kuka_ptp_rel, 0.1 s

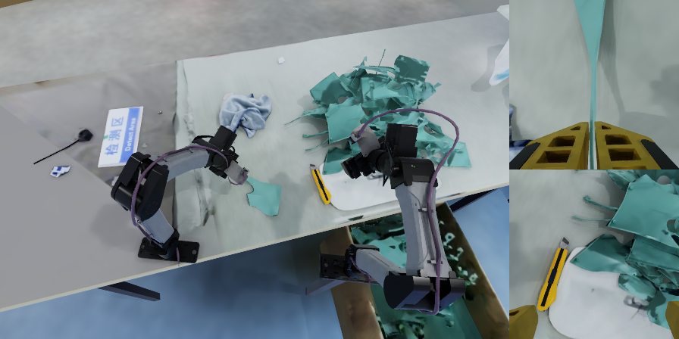R joints 2 61 70 -58 -9 -36, 282 -272 283, 64 19 -74, 56 -78 29, 84. L joints -27 93 56 -29 3 96, 319 135 76, 33 -24 -91, -76 51 -41, 4. Camera -191 12 961, 50 3 -87, 9 -100 1

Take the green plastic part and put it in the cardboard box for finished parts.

R: PTP_REL {A1 1.35, A2 -1.36, A3 -2.22, A4 2.35, A5 -0.38, A6 -2.27}
R: GRIP(83.2)
L: PTP_REL {A1 -1.50, A2 -1.67, A3 1.35, A4 -3.39, A5 -1.50, A6 -4.82}
L: GRIP(0.0)
